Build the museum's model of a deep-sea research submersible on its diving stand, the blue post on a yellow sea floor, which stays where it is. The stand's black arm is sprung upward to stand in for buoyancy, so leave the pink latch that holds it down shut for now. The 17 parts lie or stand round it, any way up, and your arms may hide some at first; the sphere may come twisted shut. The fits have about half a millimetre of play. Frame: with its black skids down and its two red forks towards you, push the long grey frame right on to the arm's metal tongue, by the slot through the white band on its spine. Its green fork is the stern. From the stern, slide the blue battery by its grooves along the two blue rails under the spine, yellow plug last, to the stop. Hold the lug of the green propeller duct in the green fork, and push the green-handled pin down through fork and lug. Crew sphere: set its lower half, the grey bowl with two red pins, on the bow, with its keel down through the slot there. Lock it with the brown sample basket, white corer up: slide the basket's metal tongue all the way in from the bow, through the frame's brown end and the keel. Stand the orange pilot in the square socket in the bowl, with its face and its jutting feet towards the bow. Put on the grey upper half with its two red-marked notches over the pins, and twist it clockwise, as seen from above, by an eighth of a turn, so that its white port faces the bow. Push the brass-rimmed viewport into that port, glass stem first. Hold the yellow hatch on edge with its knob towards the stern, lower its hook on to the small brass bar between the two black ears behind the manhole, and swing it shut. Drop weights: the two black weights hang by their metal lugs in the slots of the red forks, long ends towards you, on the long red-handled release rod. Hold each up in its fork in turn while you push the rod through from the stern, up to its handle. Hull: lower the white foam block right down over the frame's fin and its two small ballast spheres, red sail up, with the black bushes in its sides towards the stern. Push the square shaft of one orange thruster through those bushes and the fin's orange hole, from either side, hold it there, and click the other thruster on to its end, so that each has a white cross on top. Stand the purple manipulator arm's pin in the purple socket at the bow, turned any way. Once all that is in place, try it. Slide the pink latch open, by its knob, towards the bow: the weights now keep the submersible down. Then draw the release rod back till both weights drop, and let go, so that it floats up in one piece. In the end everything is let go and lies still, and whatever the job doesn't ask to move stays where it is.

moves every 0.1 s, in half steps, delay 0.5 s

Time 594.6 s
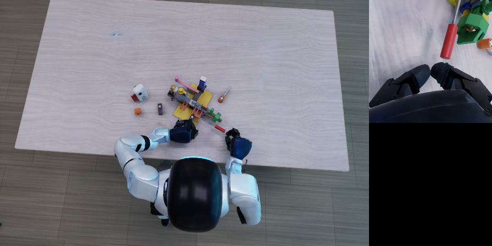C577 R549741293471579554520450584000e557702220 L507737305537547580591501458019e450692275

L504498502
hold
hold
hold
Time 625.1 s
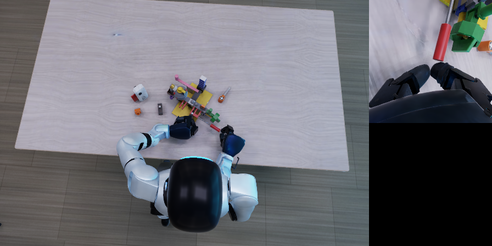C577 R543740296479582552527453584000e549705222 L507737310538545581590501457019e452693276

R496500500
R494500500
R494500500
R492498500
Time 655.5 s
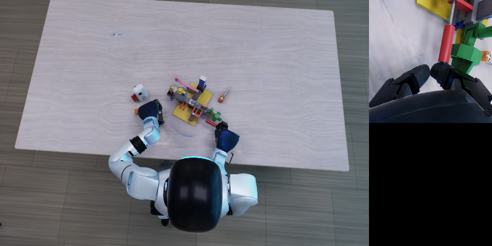C577 R538740300481583552527453584000e545707227 L475736315535593504482502598050e444696263

L505512490
L501514490
L501514488
L501512490
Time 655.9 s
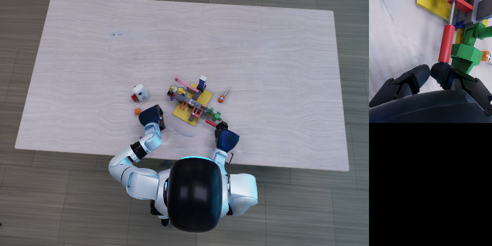C577 R538740300481583552527453584000e545707227 L476737311535594505481502598050e444698259

L502506494
L504504496
L502502496
L502502496
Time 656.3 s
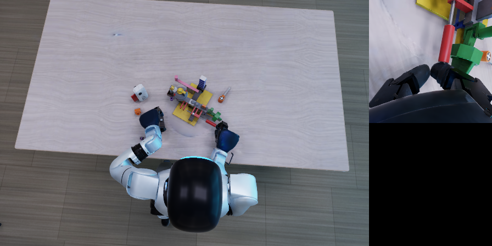C577 R538740300481583552527453584000e545707227 L476739309535593506481501598050e444699258

L500502496
L502502496
L502502496
L500502496
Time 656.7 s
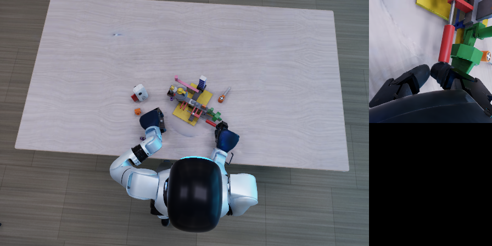C577 R538740300481583552527453584000e545707227 L476739309535593506481501598050e445699257

L502502496
L502502496
hold
L502502496
L502502498
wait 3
L500504500500498502490
L500508502
L498512502
L496512502
L498510502
L500510502
L500512500
L498512500
L498508500
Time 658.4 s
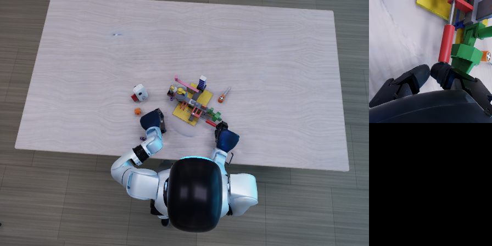C577 R538740300481583552527453584000e545707227 L476741309534594506480501598050e445700257

L500504498
L500500500500500500490
hold
hold
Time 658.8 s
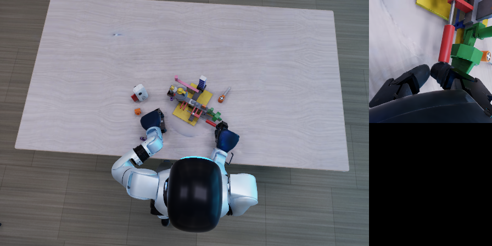C577 R538740300481583552527453584000e545707227 L476743309534594506480501598050e446700257

hold
L500500500500500500522
L500500500500500500522
L500500500500500500519
L500500500500500500512
L500500500500500500509
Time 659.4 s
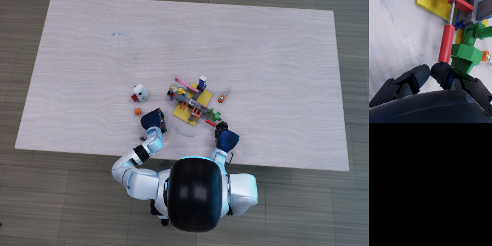C577 R538740300481583552527453584000e545707227 L476743310534594507480500598050e446700257

L500500500500500500507
L500500500500500500506
L500500500500500500505
L494484498500500500505
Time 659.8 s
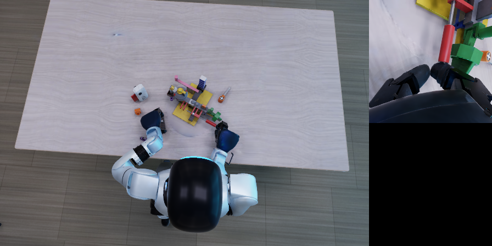C577 R538740300481583552527453584000e545707227 L476743310534594507480500598059e446700257

L488468497500500500505
L476448495502504504505
L469440492504508508500
L465438490509518516500
L469442490513524521500
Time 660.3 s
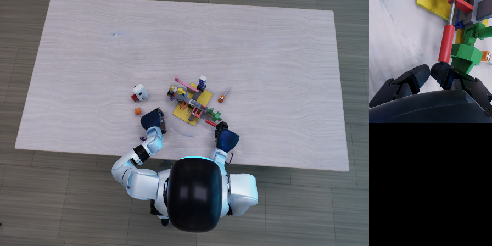C577 R538740300481583552527453584000e545707227 L476742310534594507480500598062e445699257

L471448490515528525500
L475452489517528525500
L477458489518528527496
L479462491520528527500
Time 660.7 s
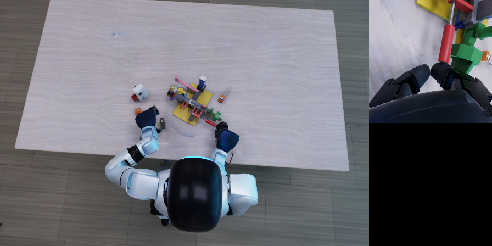C577 R538740300481583552527453584000e545707227 L471732309529595509485495599062e439694257

L484468493520530527500
L486474493520530527500
L492480492520528527494
L493486490520528529494
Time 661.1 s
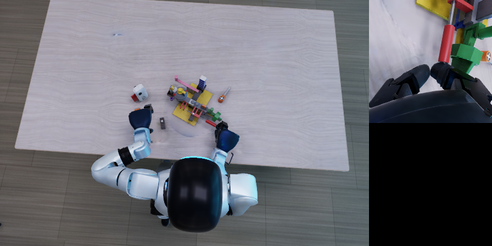C577 R538740300481583552527453584000e545707227 L465724307515598515503484599062e432685256

L495490490518528529492
L497492490520528529494
L499496490520528529492
L499498490520528529494
